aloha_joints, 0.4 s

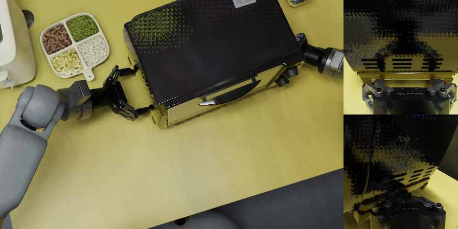R joints -31 60 -5 40 17 32 -59, 618 -180 25, 42 85 -32, 90 -33 30, 0. L joints 68 -50 -15 -93 -13 15 50, 457 117 31, 36 -76 -55, -91 -42 -1, 101. Camera 148 35 1146, 21 1 -98, 6 -100 0
[1.186, -0.870, -0.255, -1.624, -0.219, 0.257, 0.878, 0.99, -0.542, 1.049, -0.083, 0.691, 0.298, 0.560, -1.032, 0.00]

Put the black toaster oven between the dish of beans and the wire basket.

[1.060, -0.913, -0.206, -1.515, -0.217, 0.237, 0.947, 0.99, -0.529, 1.069, -0.039, 0.684, 0.283, 0.561, -1.017, 0.00]
